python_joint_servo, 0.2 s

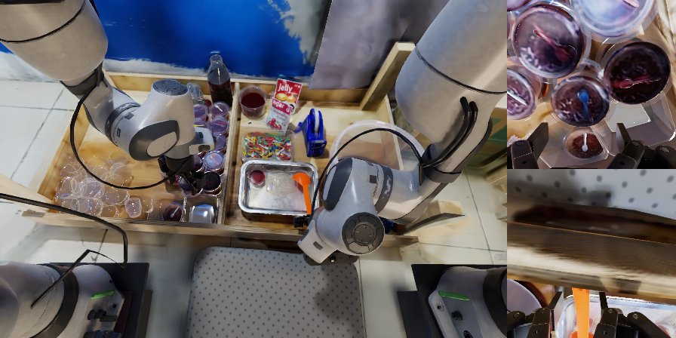R joints 28 39 21 -144 -120 149 -21, 217 -125 76, 33 2 -94, -7 100 -1, 43. L joints -16 33 -7 -145 17 162 -13, 310 262 95, -23 12 -97, -46 -89 0, 77. Camera 7 51 830, 45 0 -90, 0 -100 0
right.servo_j([0.496, 0.685, 0.375, -2.506, -2.100, 2.605, -0.365])
right.gripper.move(0.043)
left.servo_j([-0.286, 0.577, -0.122, -2.534, 0.288, 2.828, -0.219])
left.gripper.move(0.077)

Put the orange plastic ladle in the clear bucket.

right.servo_j([0.497, 0.724, 0.378, -2.487, -2.117, 2.575, -0.317])
left.servo_j([-0.307, 0.640, -0.097, -2.498, 0.297, 2.854, -0.229])
